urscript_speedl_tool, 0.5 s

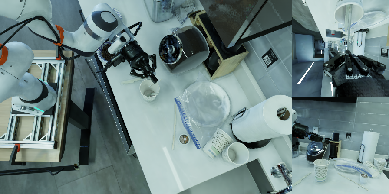R 30 837 331, 61 29 -73, 76 1 65, 5. Camera 1071, 0 95 30, 100 0 0

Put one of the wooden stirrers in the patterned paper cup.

speedl(in_tool([0.069, 0.000, 0.022, 0.00, 0.00, 0.00]), a=5)
rq_move(254)
